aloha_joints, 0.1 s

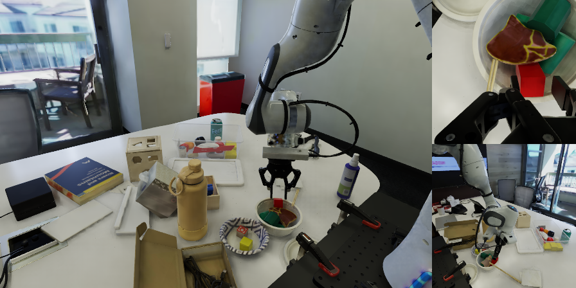R joints 2 38 -15 -130 30 145 12, 411 -105 90, -25 18 -95, 77 63 -8, 43. Camera 31 519 634, 67 -59 -46, -65 -76 3
[0.029, 0.655, -0.269, -2.263, 0.524, 2.535, 0.203, 0.48]

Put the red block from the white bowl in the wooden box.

[0.032, 0.663, -0.268, -2.265, 0.523, 2.543, 0.202, 0.48]
